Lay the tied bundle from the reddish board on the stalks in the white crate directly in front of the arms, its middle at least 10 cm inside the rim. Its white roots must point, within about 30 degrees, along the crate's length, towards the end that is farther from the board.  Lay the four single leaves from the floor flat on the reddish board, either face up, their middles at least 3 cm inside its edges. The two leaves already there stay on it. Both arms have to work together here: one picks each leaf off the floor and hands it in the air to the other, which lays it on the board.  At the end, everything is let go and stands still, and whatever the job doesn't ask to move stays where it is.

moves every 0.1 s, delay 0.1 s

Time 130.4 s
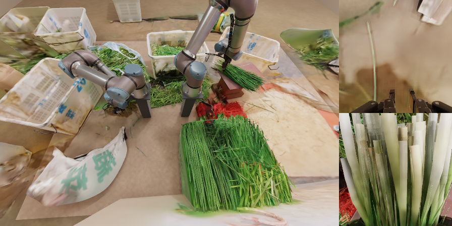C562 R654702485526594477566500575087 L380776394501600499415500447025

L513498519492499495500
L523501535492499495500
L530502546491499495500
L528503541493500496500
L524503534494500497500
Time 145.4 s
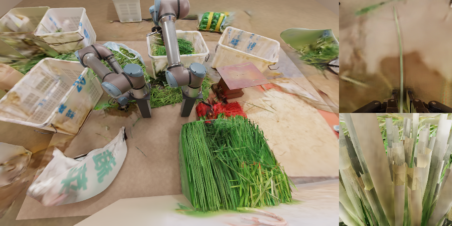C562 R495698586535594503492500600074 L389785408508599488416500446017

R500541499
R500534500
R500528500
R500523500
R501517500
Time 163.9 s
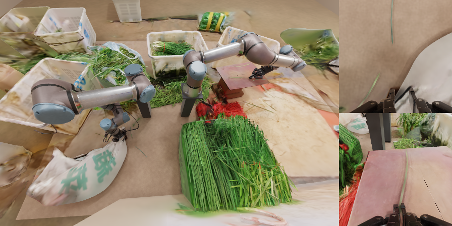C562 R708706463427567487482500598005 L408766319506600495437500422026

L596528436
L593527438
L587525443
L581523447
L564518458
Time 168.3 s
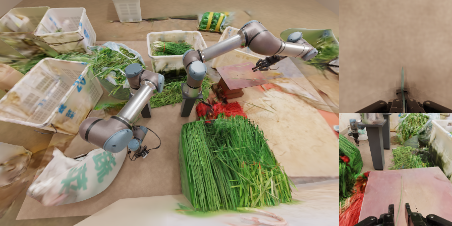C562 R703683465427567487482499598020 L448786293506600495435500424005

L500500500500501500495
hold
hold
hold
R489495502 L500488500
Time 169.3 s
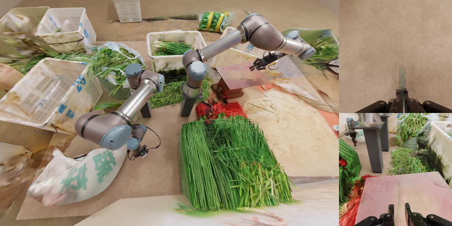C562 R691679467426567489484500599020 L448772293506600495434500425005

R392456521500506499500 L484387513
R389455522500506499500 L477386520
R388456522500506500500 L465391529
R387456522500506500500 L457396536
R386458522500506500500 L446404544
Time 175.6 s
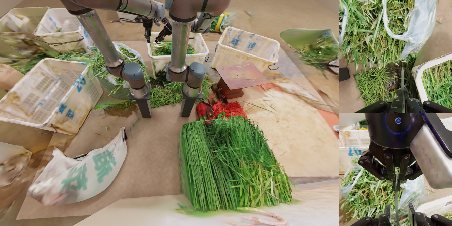C562 R476645501427567509513500599023 L462647502492600501518501598005

R487516501
R493512500
R497507500
R499504500
R500502500500501500478
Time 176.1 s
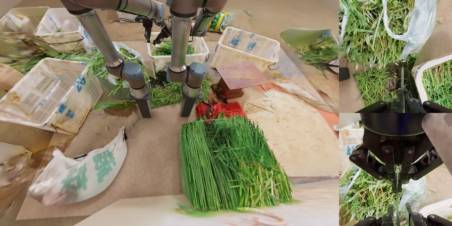C562 R473649502427567509513500599022 L461647502492600501518501598005

R500501500500501500478
R500500500500500500478
hold
R500499501501500500493
R501499501501500500494
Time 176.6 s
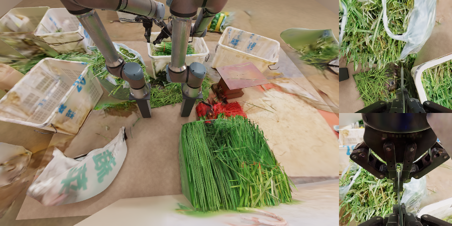C562 R473649501427567509513500599006 L461647503492600501517500598005

R501499501501500500494
R501499501501500500494 L501501499500500500521
L501501499500500500521
L501501499500500500521
L501501499500500500521
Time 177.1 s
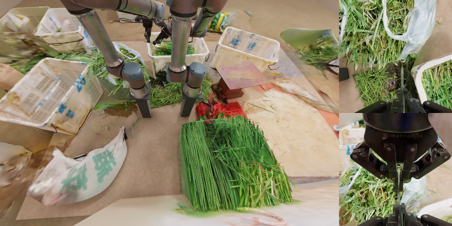C562 R473649501427567510513500599005 L461647503492600501517500598010

R512499500 L491494500500500500516
R524499499 L481486500
R552500495 L454475498500498500500
R577501493 L431464496500495500500
R597501490 L410467487500487500500
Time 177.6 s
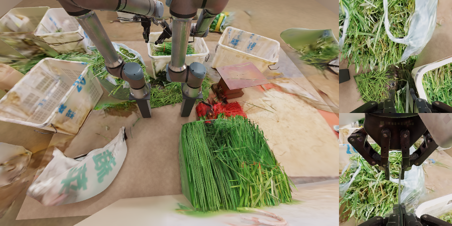C562 R484649501427568510513499599005 L452643502492600501516500599026

R610501488 L397472479500480499500
R616501487500496501495 L390483470500474499500
R619501486500494501495 L387491463500470499500
R620500486500491501495 L387497459500468499500
R620499485500490501495 L386502456500466499500
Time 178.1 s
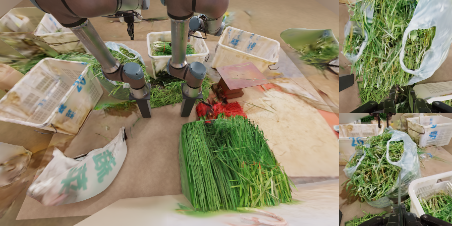C562 R515650498427568508510500599005 L423637495493600499493500600026

R621500485500489501495 L388505451500466499500
R621500485500489501495 L390506447501466499500
R622500485500489501495 L397510437501466499500
R622501485500489501495 L403513428501466498500
R623502485500488501495 L416516416501465498500
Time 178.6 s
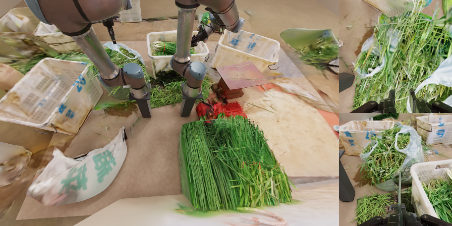C562 R552650495426568499499500600005 L390639479495600498458500591026

R623503486500488501495 L427519406501465498500
R623506486500488501495 L443522397501465499500
R623508486500489500495 L455524391501465499500
R622511486500489500495 L470526386501466499500
R622513486500489500495 L481528384501466499500
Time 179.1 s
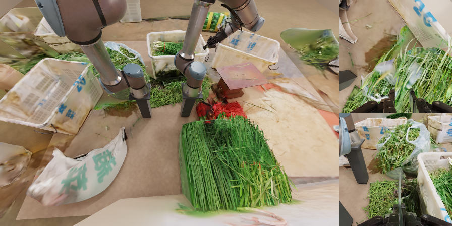C562 R589652491427567490487500599005 L371646450497600497429500570026

R621517485500489500495 L493529382501466499500
R621521485500489501495 L501529382501466500500
R620528485500489501495 L509530382501465500500
R618533485500488501495 L514530382501465500500
R615542485500490500495 L518532383501465500500
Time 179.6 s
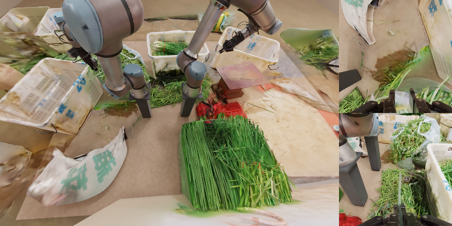C562 R625658487428567482475499597005 L369654414499600497409500540026

R612549485499491500495 L521533384501465500500
R606559485499494500495 L524537386501466500500
R601566486499496500495 L526541388502466500500
R587574488 L529546391502466500500
R574579490 L532551394502466500500
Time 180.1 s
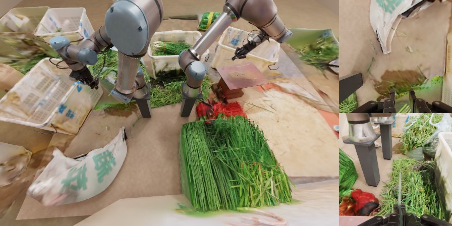C562 R658674483430567476468500595005 L375665380500600498400500505026

R556580493 L536559400501466500500
R542579495 L539565405501466500500
R527568497 L543575415501469500500
R516558498 L547582423501473500500
R508545499 L550590438501481500500
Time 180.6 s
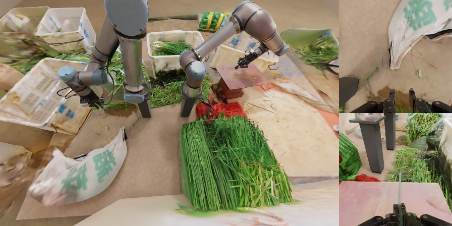C562 R672697481430567476468500595005 L386685351500600499404500471026

R503534499 L553596450501488500500
R501524500 L554602463500493500500
R500517500 L554606473500497500500
R500511500 L551609480
R500507500 L548612484
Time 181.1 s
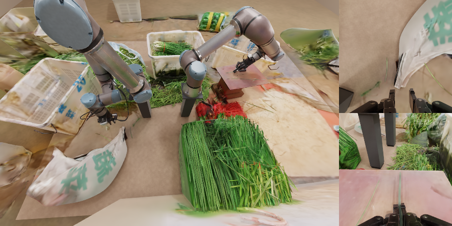C562 R673705481430567476468500595005 L400715337500600500408500461026

R500505500 L542614488
R500503500 L537617490
L531616493
L525614495
L519607497
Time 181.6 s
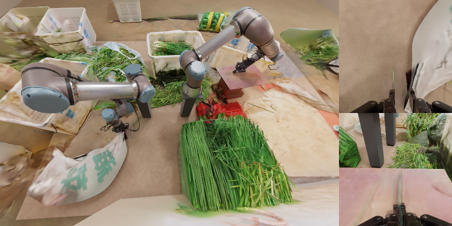C562 R673706481430567476468500595005 L411749334500600500408500461026

L514600498
L509579499
L506560500
L503539500
L502523500
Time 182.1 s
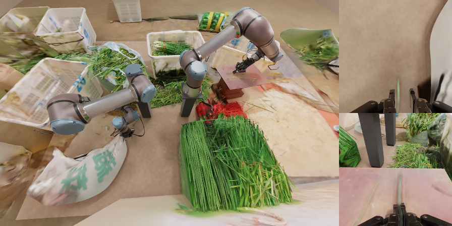C562 R673706481430567476468500595005 L414774333500600500408500461026

L501512500
L500506500
L500503500
hold
hold
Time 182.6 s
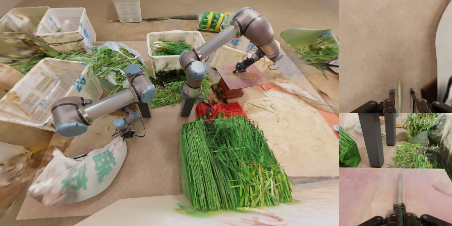C562 R673706481430567476468500595005 L414777333500600500408500461026

hold
hold
hold
R500500500501500500514 L500502500500499500500
R500500500501500500514 L501506500
R500500500501500500514 L501511500500497500494
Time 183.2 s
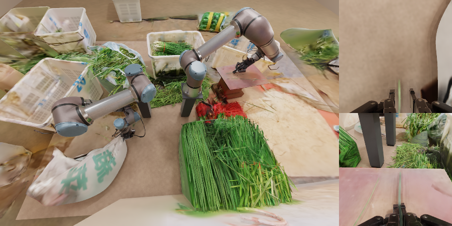C562 R673706481430567476468500595005 L414777333500600500408500461026

R500499500500501500514 L502516501500497500494
R498488501 L502517501500496500491
R496477502 L502518501500497500491
R491457504 L501516500500497500494
R486440506 L501514500
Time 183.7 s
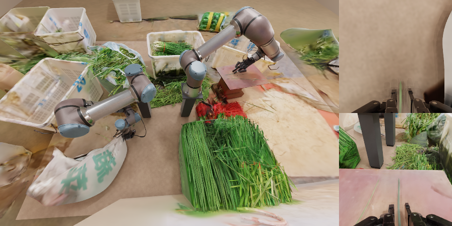C562 R672703481430567477468500595019 L415782334500600500409500458018

R485435508 L501511500
R484436508 L500509500
R488453506 L500506500
R492469504 L500504500
R495483502 L500503500
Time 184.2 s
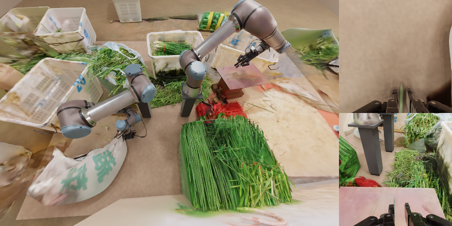C562 R669686483430567477469500595019 L415785334500600500410500457017

R497491501
R498496501
R499498500
hold
hold
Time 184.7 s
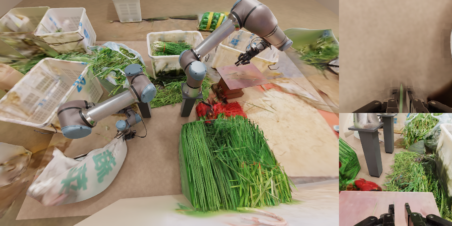C562 R668683483430567477469500595019 L415785334500600500410500457017

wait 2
L500499500500501500491
L500499500500501500491
L500499500500501500488
L500499500500500500488
L500500500500500500490
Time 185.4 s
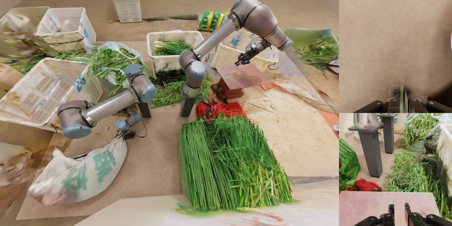C562 R668683483430567477468500595019 L415785334500600500409500458008

L500500500500500500494
L500500500500500500493
L500500500500500500495
L500500500500500500495
hold
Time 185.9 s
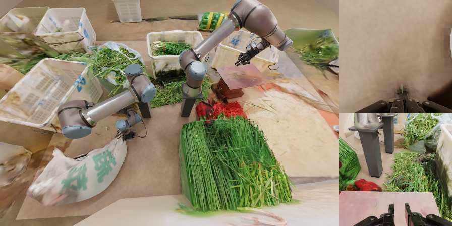C562 R668683483430567477468500595019 L415785334500600500409500458001

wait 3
L500499500
L500497500
L500497500
L500498500
L499498500500500500517
L499499500500500500517
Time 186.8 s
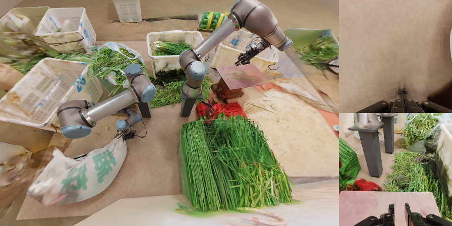C562 R668684483430567477468500595019 L415785334500600500409500458000

L499499500500500500517
L499500500500500500517
L500500500500500500509
hold
hold
